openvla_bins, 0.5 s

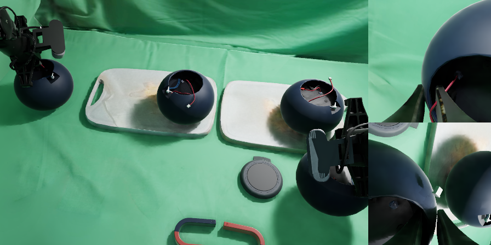R 284 47 575, -3 10 99, -5 -99 10, 13. L -365 -153 757, -8 11 99, 13 99 -9, 10. Camera 615, 0 -60 -80

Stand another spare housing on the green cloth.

173 142 121 128 148 153 0 127 134 135 129 128 128 0
